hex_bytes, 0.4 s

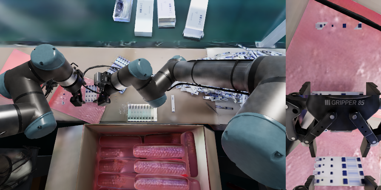R -223 710 255, -71 70 -4, -5 0 100, 80. L -277 706 253, 0 100 0, -6 0 100, 87. Camera 745, -1 94 33, 100 1 0

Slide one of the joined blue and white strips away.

800800800800800800320800803802800800800000
